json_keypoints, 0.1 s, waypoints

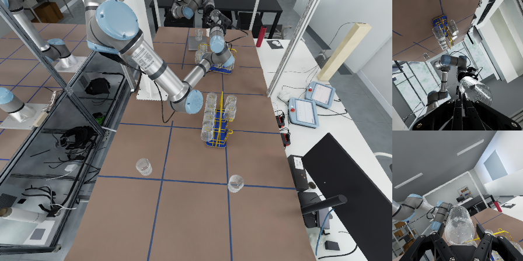R 480 80 525, 2 100 -1, 87 -2 -50, 88. L 448 145 508, 3 -100 3, 87 4 50, 6. Camera 403 -1122 1004, -2 57 -82, 100 5 1
{"right": {"points": [478.3, -39.7, 526.0, 433.4, 81.1, 552.0, 526.9, 79.4, 498.6]}, "left": {"points": [444.5, 265.1, 504.4, 459.5, 145.8, 514.7, 437.1, 144.6, 501.8]}}

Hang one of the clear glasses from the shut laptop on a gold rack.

{"right": {"points": [477.4, -38.0, 525.7, 452.6, 82.5, 540.8, 506.3, 81.6, 510.1]}, "left": {"points": [444.8, 264.7, 504.4, 477.4, 146.4, 524.2, 421.1, 143.3, 491.7]}}
